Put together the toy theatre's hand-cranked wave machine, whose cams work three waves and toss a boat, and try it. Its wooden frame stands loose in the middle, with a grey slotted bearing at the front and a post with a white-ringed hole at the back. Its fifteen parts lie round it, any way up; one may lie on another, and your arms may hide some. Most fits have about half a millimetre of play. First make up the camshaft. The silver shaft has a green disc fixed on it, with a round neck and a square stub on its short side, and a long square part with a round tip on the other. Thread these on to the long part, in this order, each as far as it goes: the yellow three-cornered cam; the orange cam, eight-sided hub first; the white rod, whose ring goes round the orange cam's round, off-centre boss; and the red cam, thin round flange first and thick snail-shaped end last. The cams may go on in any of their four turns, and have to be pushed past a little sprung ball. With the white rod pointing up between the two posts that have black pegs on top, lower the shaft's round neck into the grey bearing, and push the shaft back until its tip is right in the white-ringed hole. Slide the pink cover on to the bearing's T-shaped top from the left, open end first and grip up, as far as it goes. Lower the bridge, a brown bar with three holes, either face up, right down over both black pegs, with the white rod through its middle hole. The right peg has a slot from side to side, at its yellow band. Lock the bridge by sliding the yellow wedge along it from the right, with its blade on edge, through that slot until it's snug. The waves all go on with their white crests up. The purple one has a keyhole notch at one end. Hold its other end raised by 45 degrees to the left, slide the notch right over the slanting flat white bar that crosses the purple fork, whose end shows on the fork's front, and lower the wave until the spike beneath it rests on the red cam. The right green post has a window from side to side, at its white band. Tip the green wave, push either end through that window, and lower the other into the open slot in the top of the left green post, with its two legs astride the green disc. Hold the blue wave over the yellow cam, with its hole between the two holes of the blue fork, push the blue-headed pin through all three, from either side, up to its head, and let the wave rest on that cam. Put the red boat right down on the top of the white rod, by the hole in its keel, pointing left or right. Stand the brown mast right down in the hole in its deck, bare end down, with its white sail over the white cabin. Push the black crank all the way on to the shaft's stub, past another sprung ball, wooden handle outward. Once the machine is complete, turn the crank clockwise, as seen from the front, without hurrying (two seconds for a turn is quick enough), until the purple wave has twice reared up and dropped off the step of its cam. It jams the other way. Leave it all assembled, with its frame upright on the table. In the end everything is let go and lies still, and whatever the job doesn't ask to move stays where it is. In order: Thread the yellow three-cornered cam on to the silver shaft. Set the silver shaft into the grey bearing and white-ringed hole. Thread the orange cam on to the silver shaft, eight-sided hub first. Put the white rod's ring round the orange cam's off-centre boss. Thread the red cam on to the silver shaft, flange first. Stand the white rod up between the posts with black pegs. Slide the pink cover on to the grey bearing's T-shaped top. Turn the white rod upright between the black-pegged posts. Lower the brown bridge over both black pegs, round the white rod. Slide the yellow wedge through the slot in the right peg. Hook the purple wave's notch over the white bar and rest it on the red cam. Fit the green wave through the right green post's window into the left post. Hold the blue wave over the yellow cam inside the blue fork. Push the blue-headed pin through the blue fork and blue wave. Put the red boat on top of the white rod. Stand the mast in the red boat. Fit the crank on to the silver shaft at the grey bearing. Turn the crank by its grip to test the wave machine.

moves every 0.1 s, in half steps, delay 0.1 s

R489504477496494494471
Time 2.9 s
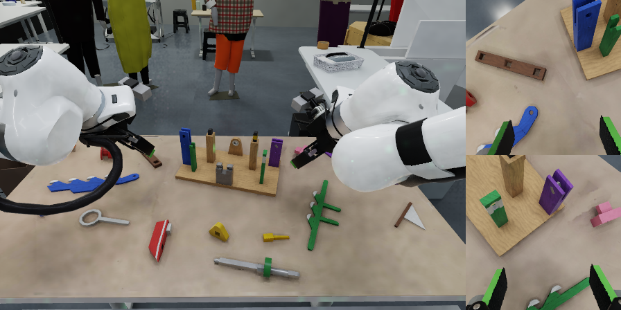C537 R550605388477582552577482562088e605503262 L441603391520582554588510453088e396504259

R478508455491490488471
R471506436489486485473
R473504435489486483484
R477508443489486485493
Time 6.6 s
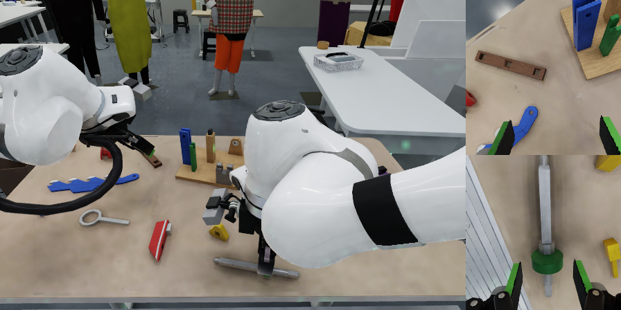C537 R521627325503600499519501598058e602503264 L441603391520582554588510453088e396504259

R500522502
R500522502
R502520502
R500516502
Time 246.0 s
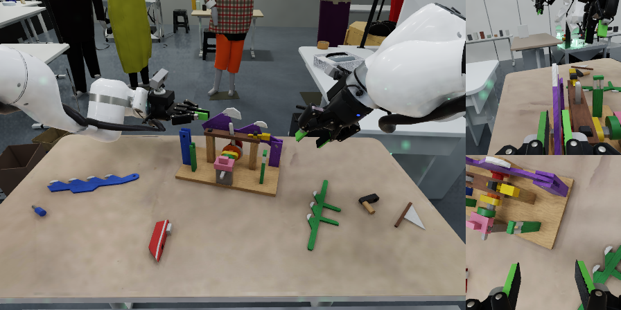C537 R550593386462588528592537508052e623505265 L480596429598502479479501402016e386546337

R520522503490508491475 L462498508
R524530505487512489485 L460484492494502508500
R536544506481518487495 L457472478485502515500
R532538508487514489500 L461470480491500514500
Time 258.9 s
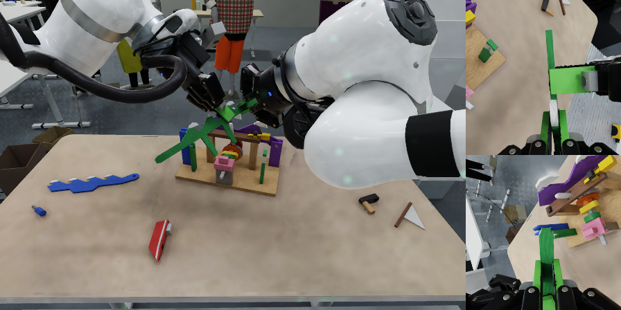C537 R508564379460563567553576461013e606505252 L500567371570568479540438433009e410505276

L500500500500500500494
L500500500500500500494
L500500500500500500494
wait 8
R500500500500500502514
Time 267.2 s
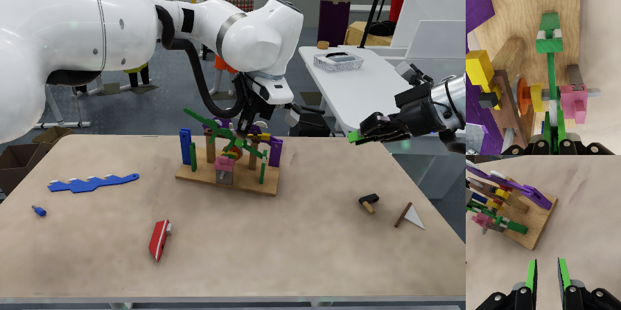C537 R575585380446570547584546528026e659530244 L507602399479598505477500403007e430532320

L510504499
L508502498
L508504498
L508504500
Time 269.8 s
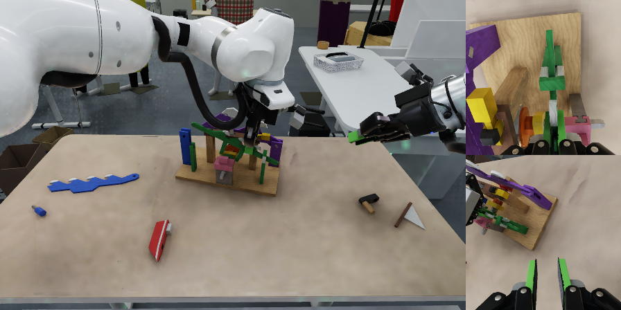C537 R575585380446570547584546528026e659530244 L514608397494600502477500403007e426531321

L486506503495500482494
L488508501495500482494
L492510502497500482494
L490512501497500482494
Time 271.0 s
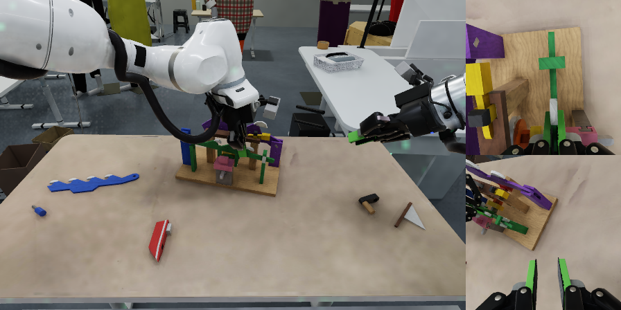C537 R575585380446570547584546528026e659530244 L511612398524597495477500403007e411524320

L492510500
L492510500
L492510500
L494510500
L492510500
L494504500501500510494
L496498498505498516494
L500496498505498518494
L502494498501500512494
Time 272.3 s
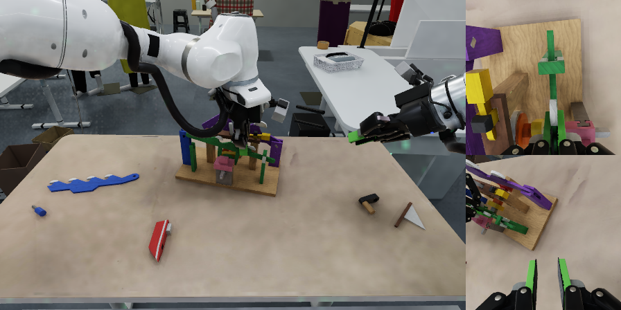C537 R575585380446570547584546528026e659530244 L511610398509600499477501403007e418526320

L510492499503500520494
L510494499503500518494
L508494498503500518494
L508494498505498518494
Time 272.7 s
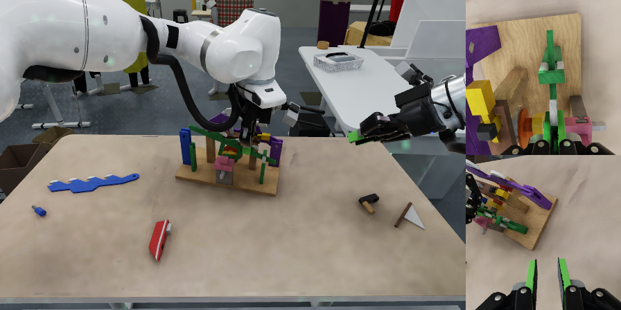C537 R575585380446570547584546528026e659530244 L513608398495600502477501403007e425529320

L506492498505498518494
L504494500503500516494
L504494500503500516494
L502492500503500518494
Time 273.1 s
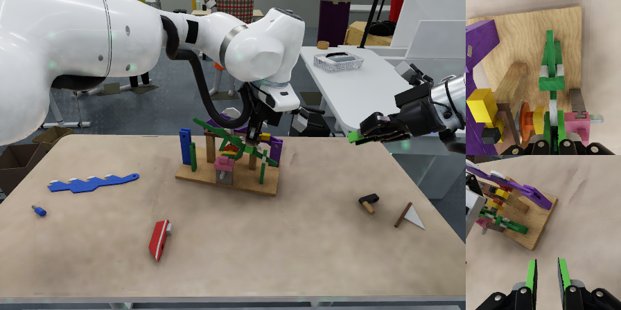C537 R575585380446570547584546528026e659530244 L514607397483598505477501403007e432533321

L504494500503500512494
hold
hold
L496502502
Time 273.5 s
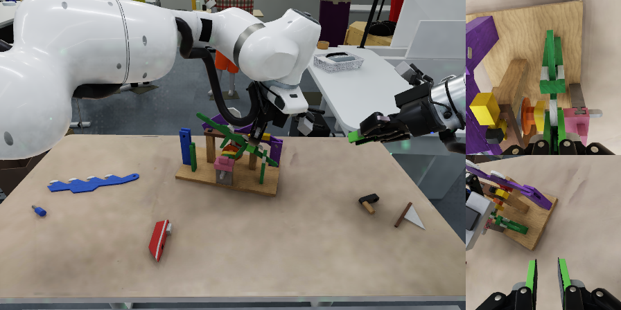C537 R575585380446570547584546528026e659530244 L515606397478597507477501403007e436536321

hold
hold
hold
hold
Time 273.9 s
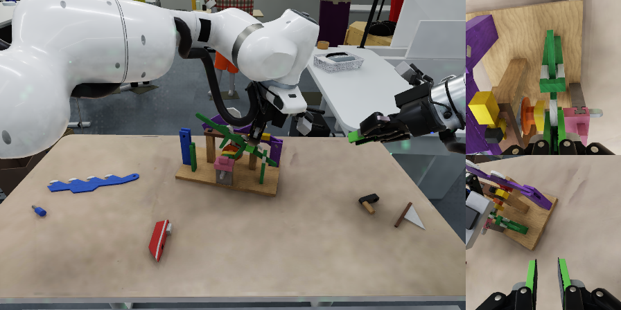C537 R575585380446570547584546528026e659530244 L514606397478597507477501403007e435535321

hold
L498502500498498492494
L498506500497496482494
L498508500495498478494
L498508502495500480494
L496506502497500484494
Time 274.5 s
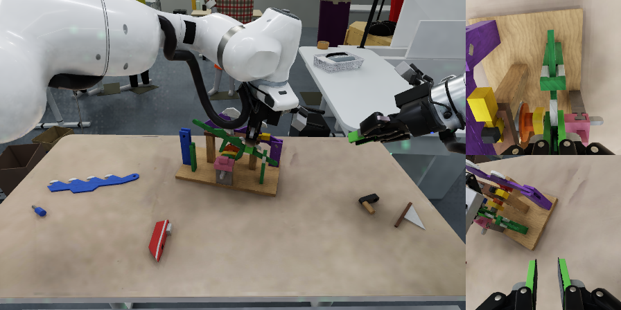C537 R575585380446570547584546528026e659530244 L514607397489599504478501402007e429531321

L494508502495500482494
L492506504497500482494
L488506503495500482494
L490506503497500482494
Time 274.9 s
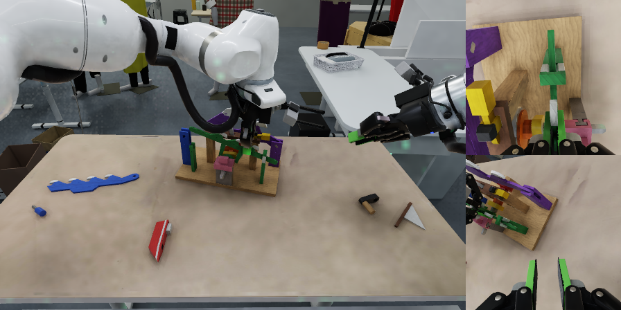C537 R575585380446570547584546528026e659530244 L513609398502600500479500402007e422528320

L490508503497500482494
L492510504497500482494
L492512502497500484494
L494508502497500488494
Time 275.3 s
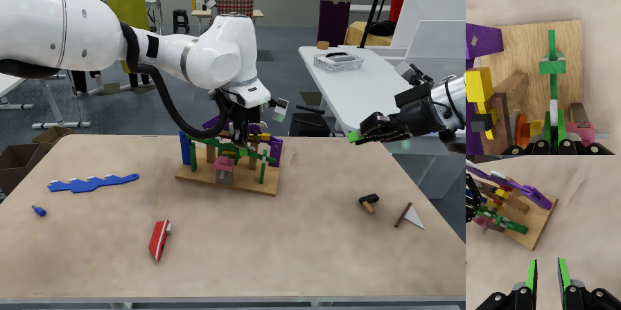C537 R575585380446570547584546528026e659530244 L511611398514599498479501402007e416525319

L498508500497500488494
L498510500497500486494
L498510500497500488494
L496510500
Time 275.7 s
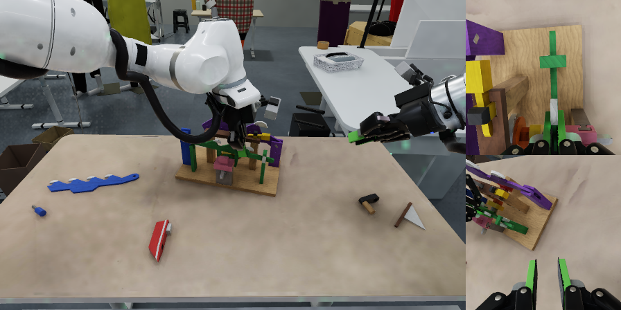C537 R575585380446570547584546528026e659530244 L510612398524597496479501402007e412524319

L498508500
hold
hold
hold
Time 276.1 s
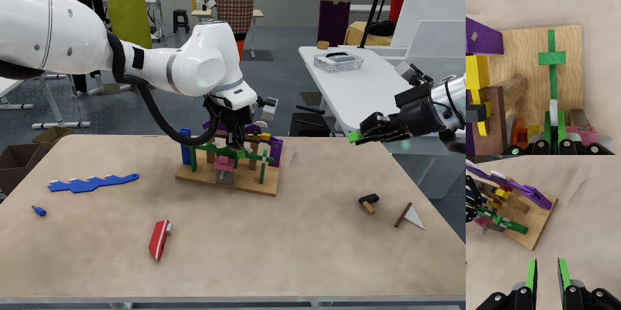C537 R575585380446570547584546528026e659530244 L510613398525597495479500402007e411524319

L502502500500502500514
L502502500500500500510
L502502500500500500509
hold
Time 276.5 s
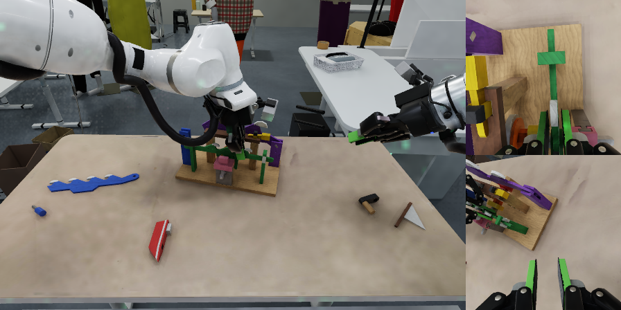C537 R575585380446570547584546528026e659530244 L510613398525597495479500402017e411524319

hold
hold
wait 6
L492470502
L484442503
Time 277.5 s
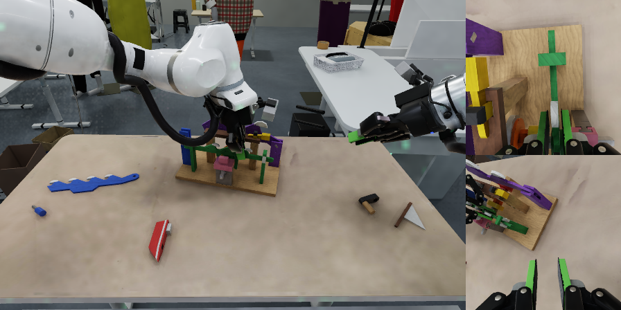C537 R575585380446570547584546528026e659530244 L510612399525597495479501402016e411523318

L472416499498494502500
L468418490496486502500
L467446482494474504540
L463470478492466504540
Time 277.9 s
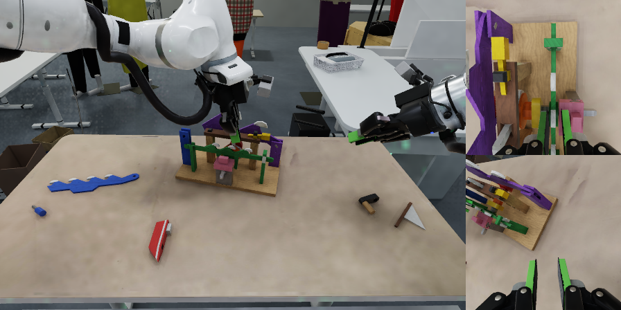C537 R575585380446570547584546528026e659530244 L503596398523597496490498401020e409518311

L461490472492464504540
L459490472492462504540
L457492470492462504540
L460494468494464504536
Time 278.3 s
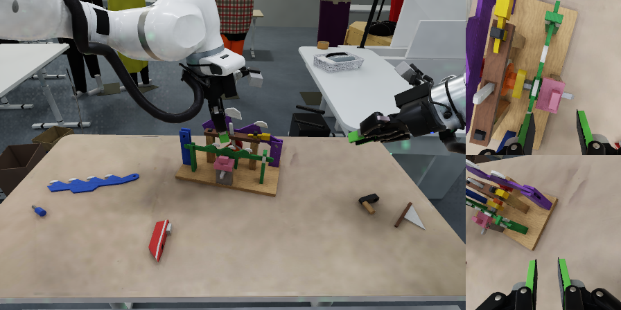C537 R575585380446570547584546528026e659530244 L495593392522598495517491402056e408512302

L458498468494464504527
L459498470494462504518
L459498470494462504509
L459498470494462504500
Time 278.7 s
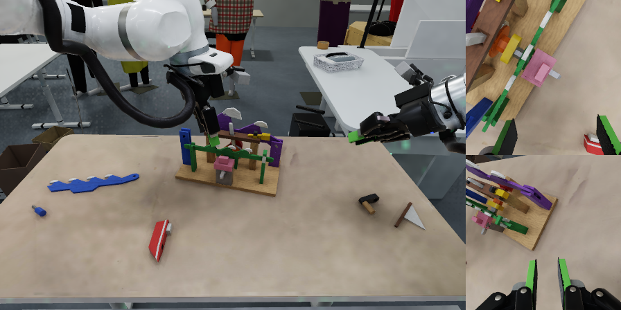C537 R575585380446570547584546528026e659530244 L487592387520598496541488409083e409508291

L458498468494462504500
L458496468494462504500
L457498470494464504500
L457498472494464504500
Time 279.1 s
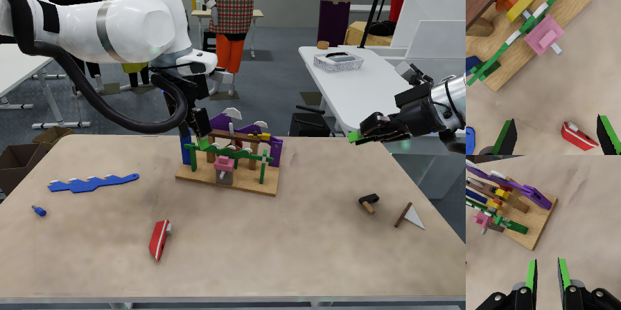C537 R575585380446570547584546528026e659530244 L478592380518598496565486425083e410505280

L457500472494462504500
L455500474494462502500
L455502474494462502500
L453502478496462504500
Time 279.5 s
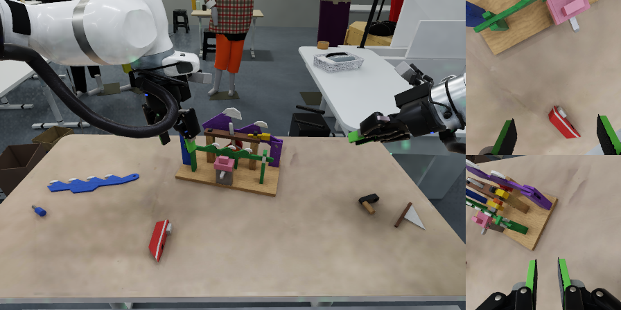C537 R575585380446570547584546528026e659530244 L468591374517599496585484450083e412505269

L453504480496462504500
L453506482496462504500
L451508485496462504500
L453510488496464504500
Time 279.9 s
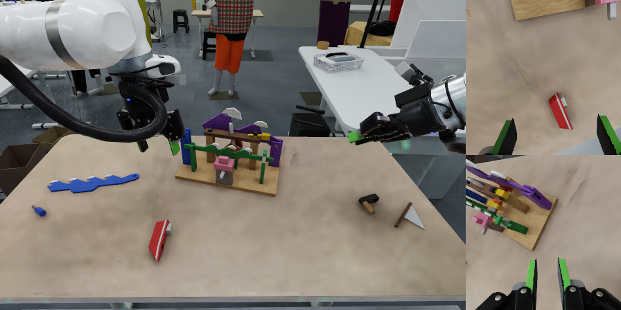C537 R575585380446570547584546528026e659530244 L458593371514599497596486476083e414505261

L452510490496464502500
L450512493496462502500
L450514497496462504500
L452514500496462504500
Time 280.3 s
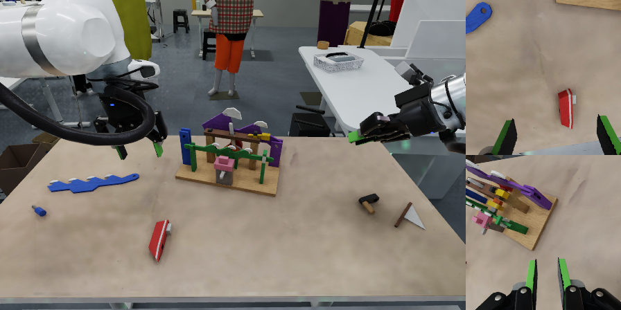C537 R575585380446570547584546528026e659530244 L449595369513599497599487501083e416506257

L454516504496462504500
L452518506498462504500e496500500
L455520510498462504500e494498504
L453520512498462504500
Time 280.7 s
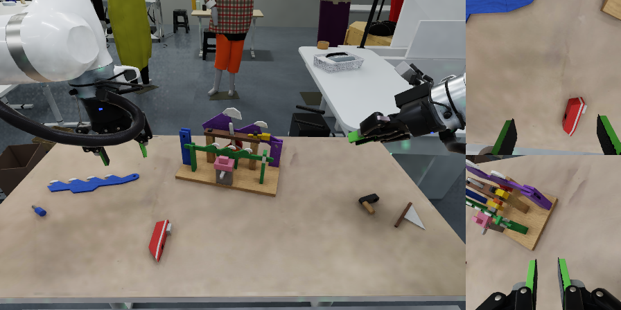C537 R575585380446570547584546528026e659530244 L439598370511599498595490529083e417506257

L455522516498462504500
L455524520498464504500
L459526520498464504500
L459524522498462504500
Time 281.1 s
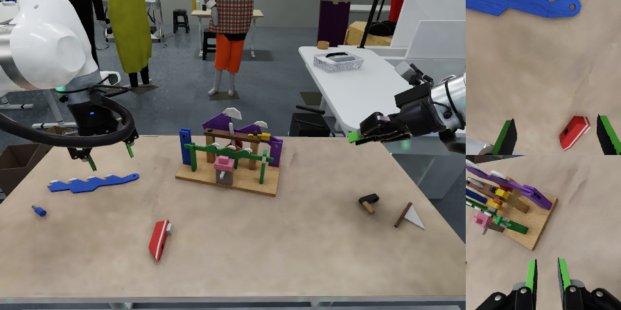C537 R575585380446570547584546528026e659530244 L428603373509600498582494558083e416506260

L459524524498462504500
L461526524498462504500
L461526526498462504500
L461526526500462506500
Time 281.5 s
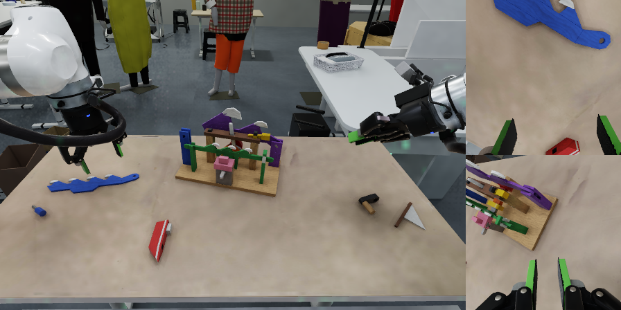C537 R575585380446570547584546528026e659530244 L421607377508600498565496576083e415505264

L463524526500462506500
L463524524500464504500
L461526526498464502500
L459526526498462504500
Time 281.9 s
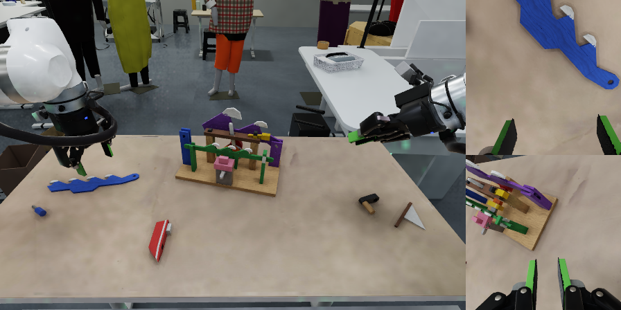C537 R575585380446570547584546528026e659530244 L411613382505600499538499593083e413505271

L463526528500462504500
L463524526500462504500
L461524524500462504500
L461524526500462504500
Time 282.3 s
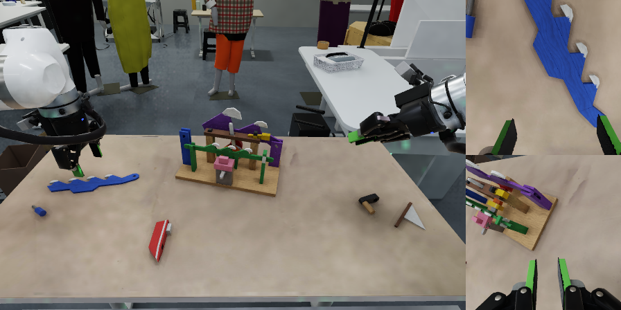C537 R575585380446570547584546528026e659530244 L404617387503600499513500599083e409505277

L465524526502466504500
L471522521500472504500
L477516517500476502500
L489508511500488500500
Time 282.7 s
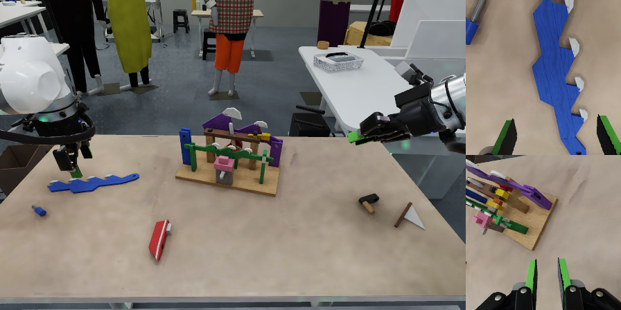C537 R575585380446570547584546528026e659530244 L397622391501600500487501599083e404505282

L496510506502496502500
L498516502502496502500
L496520504502494502500
L496518506
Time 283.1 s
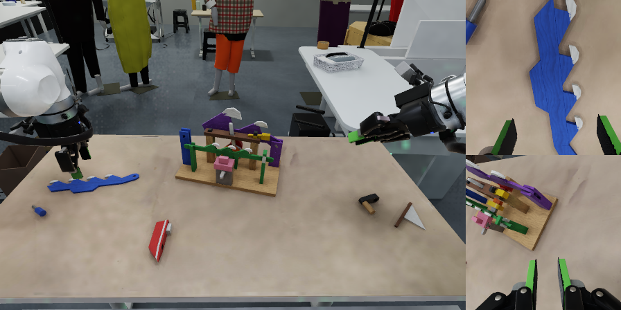C537 R575585380446570547584546528026e659530244 L396624391501600500484500599083e402505284

L496516506500496500500
L498514504
L496514504500496500500
L498508504
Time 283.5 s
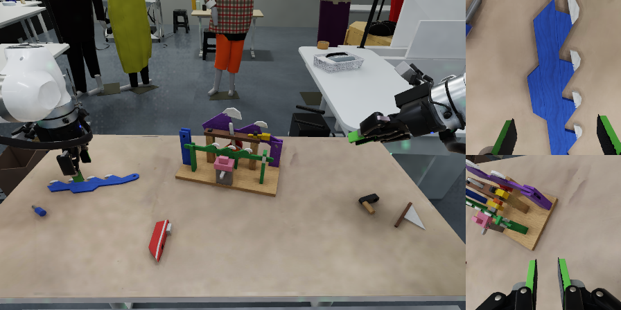C537 R575585380446570547584546528026e659530244 L395627392501600500482500598083e400506286

L500504502
hold
hold
hold
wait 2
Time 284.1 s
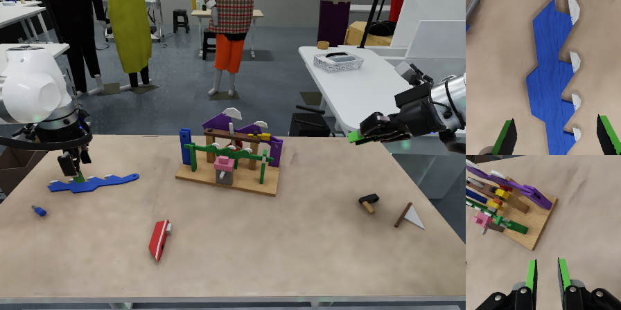C537 R575585380446570547584546528026e659530244 L395627392501600500481500598083e399506287

hold
L498518500
L498532500
L500534502500500502500
L500524504
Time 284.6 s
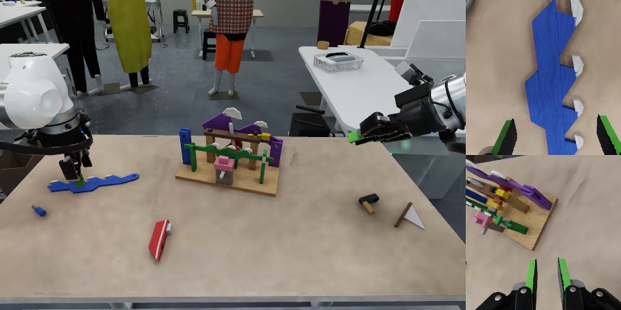C537 R575585380446570547584546528026e659530244 L395633392500600500481500598083e397506288

L500516502
L500516500
L500518500
L498516500
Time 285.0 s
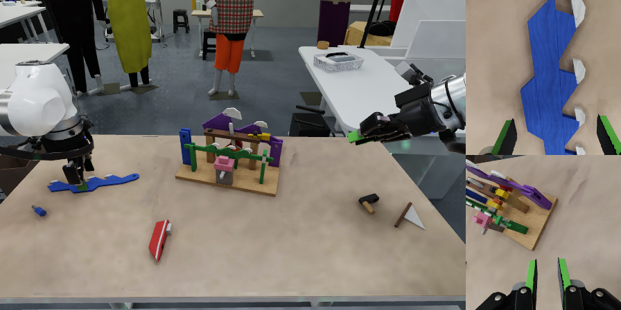C537 R575585380446570547584546528026e659530244 L395635392500600500481500598083e395507291

L498512500
L500512500
L500510502
L500508502
